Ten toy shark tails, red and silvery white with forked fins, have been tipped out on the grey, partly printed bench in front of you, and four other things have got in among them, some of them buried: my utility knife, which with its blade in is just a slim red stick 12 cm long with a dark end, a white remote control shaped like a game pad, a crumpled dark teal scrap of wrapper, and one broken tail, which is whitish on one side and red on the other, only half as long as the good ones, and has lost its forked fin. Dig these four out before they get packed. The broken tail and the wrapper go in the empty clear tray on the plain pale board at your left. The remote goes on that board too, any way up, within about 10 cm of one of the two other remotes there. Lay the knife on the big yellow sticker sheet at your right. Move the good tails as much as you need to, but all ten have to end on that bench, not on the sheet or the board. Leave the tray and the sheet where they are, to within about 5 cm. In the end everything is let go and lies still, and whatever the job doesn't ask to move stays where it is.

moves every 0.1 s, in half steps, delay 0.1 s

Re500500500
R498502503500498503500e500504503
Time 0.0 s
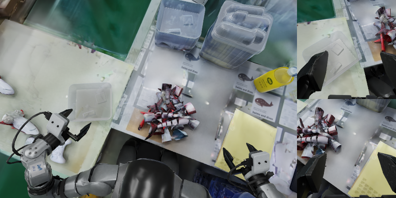C579 R578659243482563576598505519080e574650176 L442658267547558567583496445080e421655206

R495504507502498504500e502508504
R493506510503496507500e504512508
R491510513503494510500e505516511
R487512515505492513500e505520513
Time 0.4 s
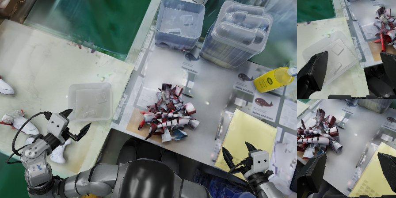C579 R577660244479561576598507521080e575651177 L442658267547558567583496445080e421655206

R484514518504492515500e506524516
R479516522504488518500e508524520
R474518526503486520500e510526524
R470520528503484520500e508528527
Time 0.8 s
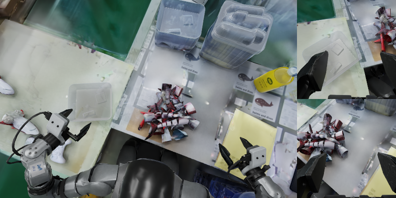C579 R574662248469556577595516526080e576655180 L442658267547558567583496445080e421655206

R462518532505480521500e508530533
R457518536505478521500e508530537
R449518537504474522500e509530543
R443516538502472521500e508530547
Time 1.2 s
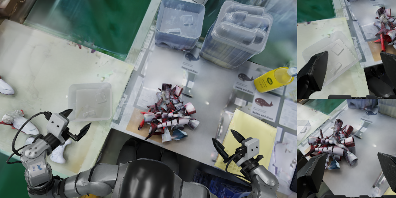C579 R568664254454548575589526538080e577661186 L442658267547558567583496445080e421655206

R438516539502468518500e508528555
R429514538502464518500e506526558
R423512536501462516500e505522562
R417508534501460513500e503518566
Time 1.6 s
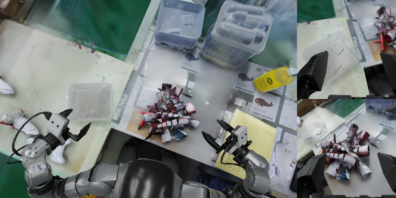C579 R557666261436539566577535554080e578665196 L442658267547558567583496445080e421655206

R411506532500456510500e502512570
R405504526500454507500e500506573
R402504521499452504500e496502575
R400502513500452500500e493496579
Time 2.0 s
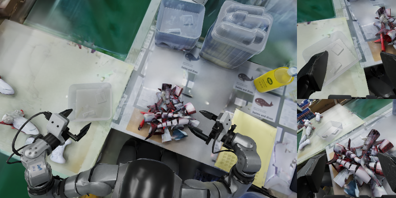C579 R542666268419533548558539571080e579667209 L442658267547558567583496445080e421655206

R399502507499450494500e490488579
R402504499500450490500e489482578
R404508493500450486500e484474577
R410512488501450481500e481470575
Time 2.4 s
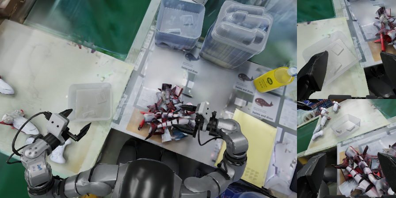C579 R525666270410535524537537585080e577665222 L442658267547558567583496445080e421655206

R417514483502452477500e478462573
R426518480502454472500e476458569
R436522476503456468500e475452563
R446526476504460463500e471448558
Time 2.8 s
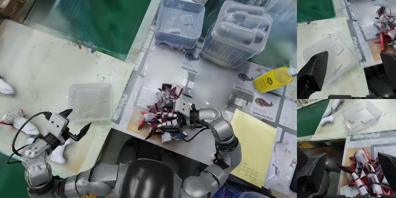C579 R512668268412548500517533593080e573659234 L442658267547558567583496445080e421655206

R456530479506464460500e470444552
R468532482507466459500e468442546
R480532486510470458500e467440540
R491532491511474456500e467440533
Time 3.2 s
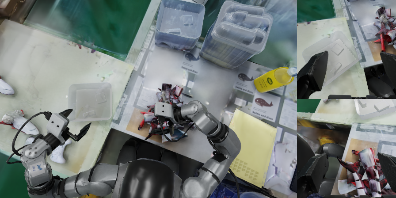C579 R504673264428567484504527596080e568650244 L442658267547558567583496445080e421655206

R501530496511478456500e466438527
R510526503512480455500e467438523
R519524508514484456500e467440516
R525518513516486457500e467442511
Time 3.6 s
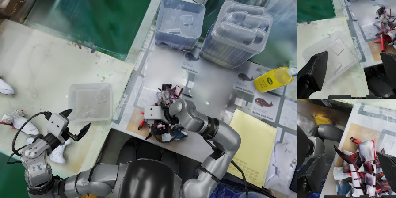C579 R505679264450584481497521598080e563640248 L442658267547558567583496445080e421655206

R529514518516490460500e469444505
R532508520516492460500e470446504
R534502524517494463500e471450499
R536498525517496466500e473454496
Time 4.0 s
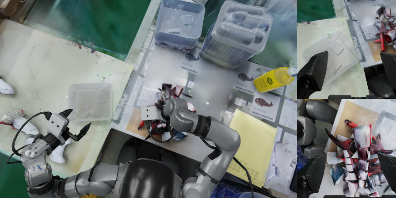C579 R510682266473595486496514599080e558630249 L442658267547558567583496445080e421655206

R535494527516498470500e477458494
R531490525514500473500e479462492
R529486525515500476500e480466493
R524486522514500480500e483470493
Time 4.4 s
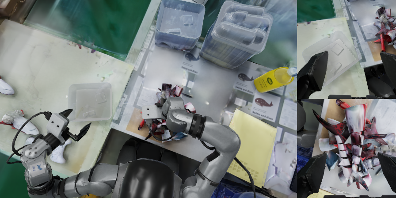C579 R517682270491599492497507600080e554624249 L442658267547558567583496445080e421655206

R521484519513500485500e487476494
R513486516511500488500e489480495
R506486512509500491500e491486496
R502488511508498496500e492490497
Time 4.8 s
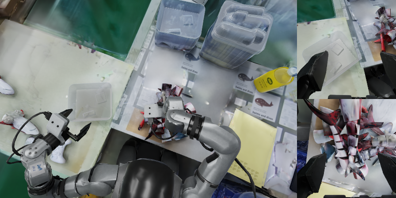C579 R520681272499600496498504600080e552621248 L442658267547558567583496445080e421655206

R500488510507498497500
R499488509506498499500
R499486509507498500500
R497486508507498500500
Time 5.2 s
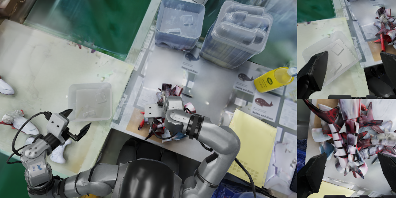C579 R521681272501600497498503600080e552621248 L442658267547558567583496445080e421655206

R498490506
R498494503
hold
hold
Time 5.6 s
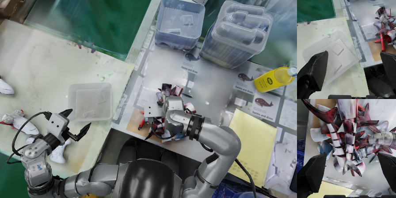C579 R521679273501600499497501600080e552620248 L442658267547558567583496445080e421655206

hold
hold
R502518501500500500479
R502536501500500500479
R503554500498500499467
